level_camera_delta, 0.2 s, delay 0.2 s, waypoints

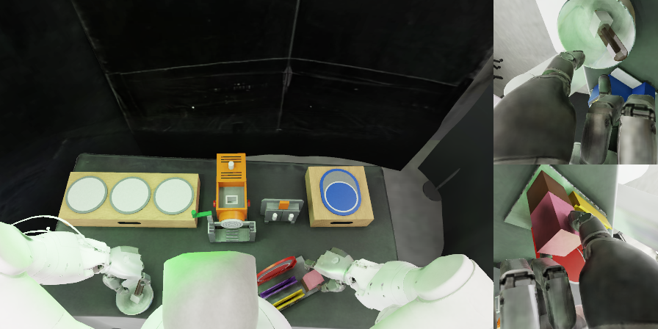R 236 1120 212, -16 98 -8, 44 0 -90, 39, tips -50 -71 199, -49 -122 200, -26 -78 97, -6 -80 91, 13 -87 80. L -310 1100 184, -6 97 -24, 86 17 48, 33, tips -47 75 196, -46 117 196, -25 78 97, -4 81 92, 15 85 82. Camera 1220, 2 88 48, 100 -2 0

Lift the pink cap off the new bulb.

R501476500500499499461t500501500i500501500 L500500500500500500503t500500500i500499500
